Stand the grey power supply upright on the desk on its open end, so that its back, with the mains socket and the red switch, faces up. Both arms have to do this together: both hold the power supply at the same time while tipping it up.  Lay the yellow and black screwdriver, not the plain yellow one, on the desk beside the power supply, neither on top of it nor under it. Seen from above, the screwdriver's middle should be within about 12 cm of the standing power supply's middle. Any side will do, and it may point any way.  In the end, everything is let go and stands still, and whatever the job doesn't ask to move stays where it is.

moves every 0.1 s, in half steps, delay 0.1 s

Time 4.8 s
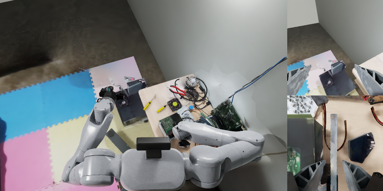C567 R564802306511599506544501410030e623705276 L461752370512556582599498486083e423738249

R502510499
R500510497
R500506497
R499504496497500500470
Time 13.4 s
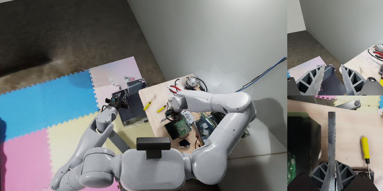C567 R551795337489599495454500589004e605676311 L473759361531546584595494469031e415730239

L538534460508516497500
L546548448506518495500
L530534466503512498500
L527536465502512496500
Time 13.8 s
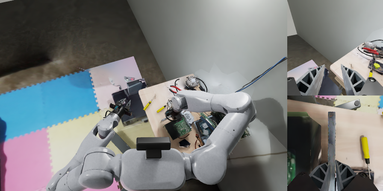C567 R551795337489599495454500589004e605676311 L481765354541540582591493458030e413727235

L538532460506516495500
L545546450506518495500
L528532467503512498500
L528534467502512496500
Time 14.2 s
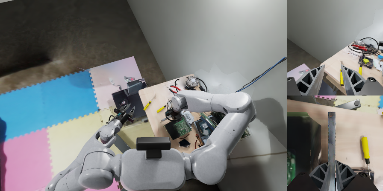C567 R551795337489599494454500589004e605676311 L488770347550534579586493449030e413726233

L539532462508516494500
L546544451508518494500
L531532467503512498500
L532530469502512496500
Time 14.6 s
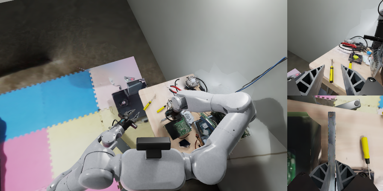C567 R551795337489599494454500589004e605676311 L495777339560528575579493439030e415727233

L542530466508516494500
L551540458510518493500
L533526474506512495500
L534526475506514495500
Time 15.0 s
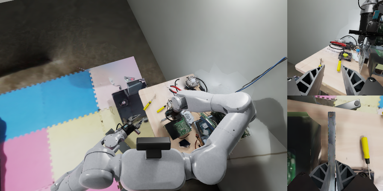C567 R551795337489599494454500589004e605676311 L503782333569522569572494431030e418730233

L546528471510520493500
L556538464510522493500
L560536473511522492500
L563534478513526491500
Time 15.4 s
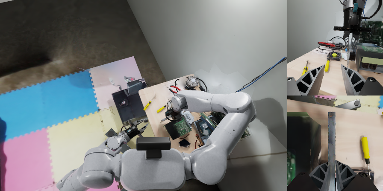C567 R551795337489599494454500589004e605676311 L513788326579513560561496421030e422735236

L551524488510520493500
L554518503508514494500
L566516509508514494500
L554510513505510496500
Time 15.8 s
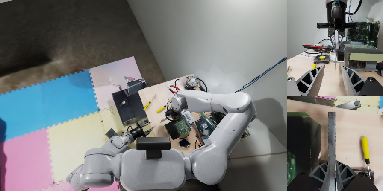C567 R551795337489599494454500589004e605676311 L524793324587505549549499413030e430741242

L544504520
L544502522
L544498522
L525498514
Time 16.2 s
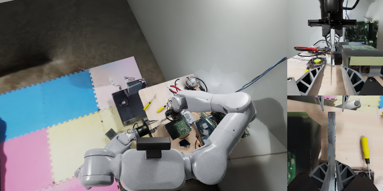C567 R551795337489599494454500589004e605676311 L533794327588504547547500412030e436745247

L520500510
L522504509
L523500511
L520500510
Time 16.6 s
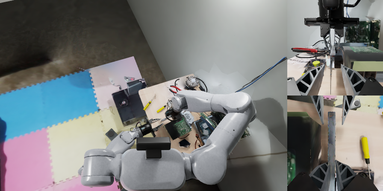C567 R551795337489599494454500589004e605676311 L537794329588504547547500412030e440746250

L516500508
L516500508
L516500508
L516500508
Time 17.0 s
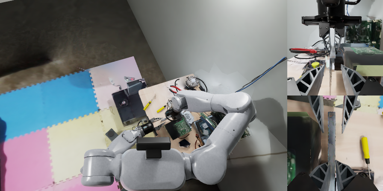C567 R551795337489599494454500589004e605676311 L540794331588504547547500412030e442747251

L509500506
L504500502500500500469
L502500499500500500469
L502500499500500500483
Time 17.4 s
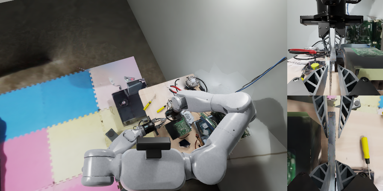C567 R551795336489599494454500589004e605676311 L542794332588504547547500412011e443747252

hold
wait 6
R500490497508502504497 L502492496508504504497
R500482493516504508497 L500482493516506508497
R499474488523506511497 L500474490523506511497
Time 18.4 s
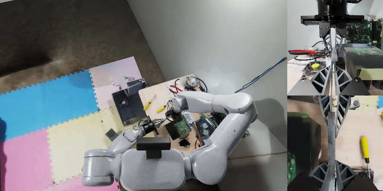C567 R551794336488599498454496589004e607675309 L542793332589504546546504411004e443747252

R499470488525506514497 L499472488525506511497
R499474488519506513497 L499474488522506509497
R499474488521506512497 L499474488522508509497
R498472487527506513497 L499474488525508511497
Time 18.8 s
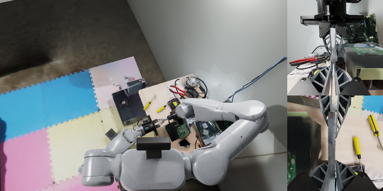C567 R551789334481597514459479589004e616674299 L542788330590504543542522412004e439746251

R499478488520506510497 L500478490522506509497
R499478488521506512497 L499478488522506509497
R498474487529506513497 L499474488528508511497
R499480488520506510497 L500480490520506507497
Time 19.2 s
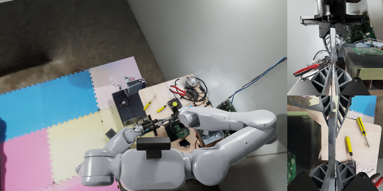C567 R551785332475591532464460585004e622675289 L541784329592504540535540416004e436745251

R498480487520506510497 L499482488520506507497
R496476488528506511497 L499476488527508510497
R498484487519506509497 L499482488519508506497
R498484487520506510497 L499484488520508507497
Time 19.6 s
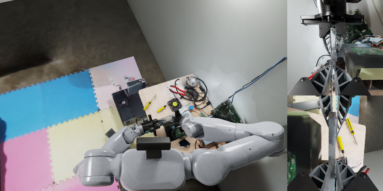C567 R551781330471583547471445578004e627678278 L541780327593503537529555422004e433744251

R498478487530506510497 L499478488530508510497
R499478481534510512497 L501476484535510511497
R499480478534510512497 L500480483534510510497
R499486478533508511497 L499484481534510510497
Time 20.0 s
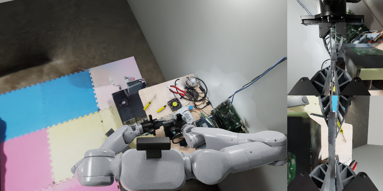C567 R551777329468569565479428566004e629681272 L541776326594502533521573434004e431743251

R499490478533506511497 L499488481533510511497
R499494478534506510497 L500494483533510511497
R497498480536506508497 L500496483533510508497
R496502478535506507497 L497500482533510508497
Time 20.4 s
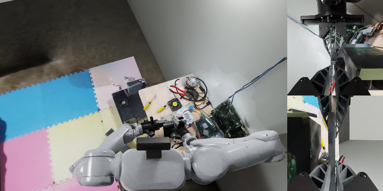C567 R552774325469548582489412547004e628687274 L542773323596501528512588454004e429742252

R495506476532506506497 L497504482533510508497
R495506484520502503497 L498504487519508506497
R495508486517502503497 L498508487515506504497
R496504488522504503497 L497504490521506505497
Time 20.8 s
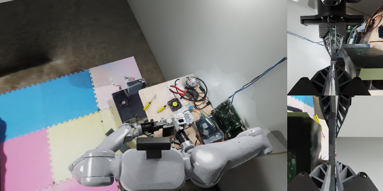C567 R552774323471530591494405530004e624699279 L542774321597501523506596471004e429741253

R496506488524504505497 L497506490521506505497
R496508488520502503497e488548477 L497508490518506504497
R497508490517502503497e492540469 L498508491515506504497
R499506488514502502497 L500506490514506502497
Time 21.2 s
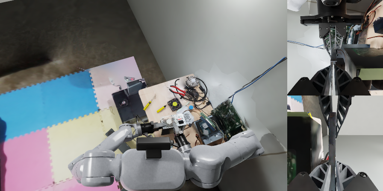C567 R552775321473516595497401516004e621708277 L541775319598501520502599485004e428741254

R497506490512502503497 L500506493513504501497
R497504492512502503497 L498506494511504502497
R496502495511502502497e495524469 L499502496508504501497
R498502494508502501497 L499502496506502501497
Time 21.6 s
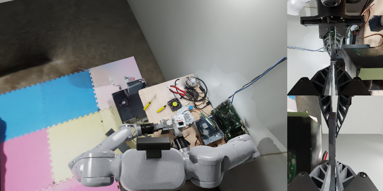C567 R552777320475507596499400507004e619713274 L541776318598501518500600494004e428741256

R498504494 L499504496504502499497
R496506495506500501497 L500506497504502499497
R498504497507500500497e497514475 L500506500
R498504497507500500497 L500504500504502499497
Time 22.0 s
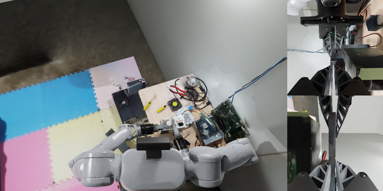C567 R552778319476504597499400504004e618716270 L541778318599501517500600497004e428741256

R499504496 L500504497506502501497
R498504497506500501497 L500504497
Re500510473
Re501504474
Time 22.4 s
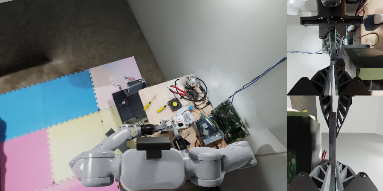C567 R552779319476501597499400501004e618718268 L541779317599501516499600499004e428741257

R499498496
R499496496
R498496497
R498496497
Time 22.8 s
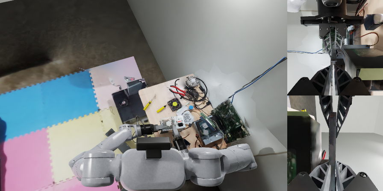C567 R552779319476501597499400501004e618719265 L541779317599501516499600499004e428741257

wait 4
R498498501501500502527 L501500502502500499527
R498498501501500502527 L501500502502500499527
R502502499498500501519 L498502504500498500519
R504508499 L495506506
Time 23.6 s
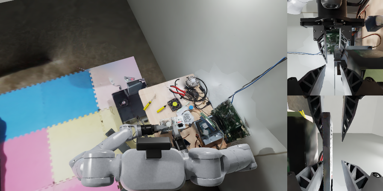C567 R551778319476499597500400499028e618719265 L542778316599500515500600500028e429741257

R504508499 L495504504
R504506499 L497504502
R504504499 L497504502
R506502488 L486502501
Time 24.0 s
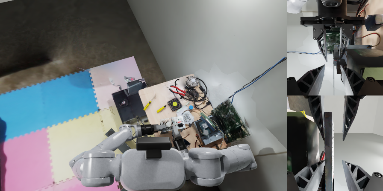C567 R551779319476500597500400500029e618719265 L542779317599500516500600500029e428741257

R508502477 L475500496
R506504468 L469500495
R507504475e504500468 L478500494
R507502475e506498464 L479498495
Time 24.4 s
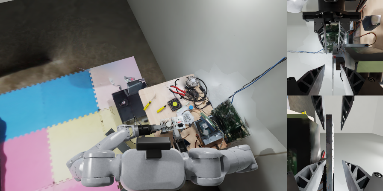C567 R552778315475499597500400499029e618719263 L537779317599500516500600500029e426740256

R511502475 L479496495
R507502472 L476496495
R506498478 L479496495
R507498480e504496468 L481498494
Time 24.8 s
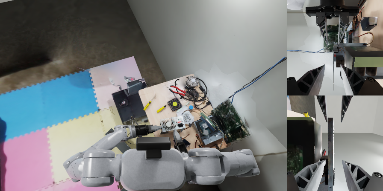C567 R553778311476500597500400500029e619718258 L533779316599500516500600500029e423738256

R505500486e504496465 L488498497
R509498481 L485492496
R508488477 L480482497
R506482478 L479482495
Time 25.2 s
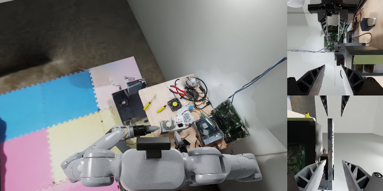C567 R554778308476500597500400500029e620717253 L530777315599500516500600500029e420736255

R503478483500500500510e508482474 L486478495500502500511
R502474486500500500510e511480472 L491474494500502500511
R506480488499502498506 L493476498500500500506
R502492493 L496488498
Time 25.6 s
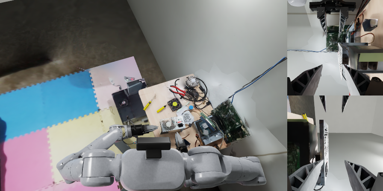C567 R555773305476500597500400500039e622714250 L527773315599500516500600500039e417734254

L499496498
hold
hold
L498500501499492498500
L497500502496482495500
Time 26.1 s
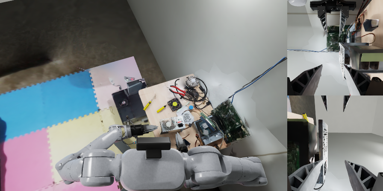C567 R555773304476500597500400500039e622713250 L526772315599500517500600500039e416733253

L494504502494472492500
L491506504492466489500
L490506507489466488500
L488508511486466488500
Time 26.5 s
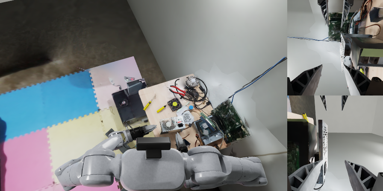C567 R555772304476500597500400500039e622713250 L524773317593496537506600496039e417733246

L487510517486466488500
L487512519485466489500
L485516523483466490500
L486516525480468490500
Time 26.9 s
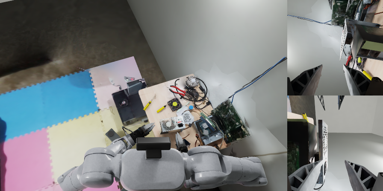C567 R555772304476500597500400500039e622713250 L521775321580494559515598489039e421735238

L486518528479468488500
L484518532479468488500
L484520532477470489500
L482522533475472489500
